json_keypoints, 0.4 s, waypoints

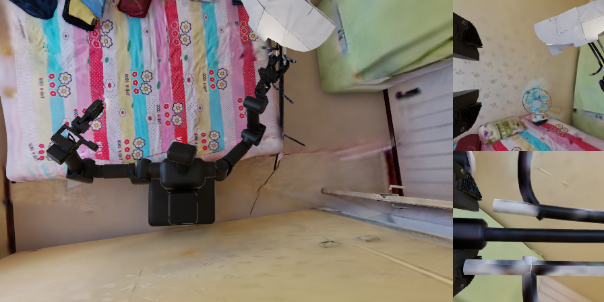R 656 -594 641, 82 -57 7, -52 -69 50, 45. L 316 384 810, 78 -60 -16, -8 15 -98, 39. Camera -25 8 2223, 8 -15 -98, -2 -99 15
{"right": {"points": [557.7, -525.4, 632.5, 673.2, -570.9, 624.9, 638.9, -616.2, 657.4]}, "left": {"points": [221.8, 456.3, 829.4, 313.3, 388.8, 780.9, 318.4, 379.7, 839.4]}}

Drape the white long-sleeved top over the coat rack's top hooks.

{"right": {"points": [554.6, -581.2, 657.8, 658.4, -642.1, 661.2, 647.8, -656.5, 670.2]}, "left": {"points": [221.9, 456.2, 829.7, 313.3, 388.7, 780.8, 318.4, 379.5, 839.6]}}
